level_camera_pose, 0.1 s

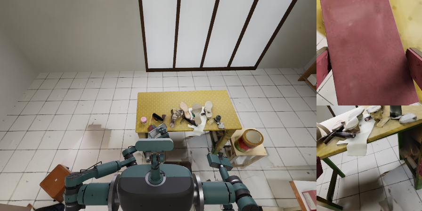R 396 1076 429, 1 37 93, 94 30 -13, 86. L -60 1183 663, -26 84 47, 81 -7 58, 61. Camera 1198, -2 78 63, 100 2 0
R599769357501537593594530487086 L485796416474584547581493558061

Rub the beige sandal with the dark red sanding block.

L486795416474584548581492558020
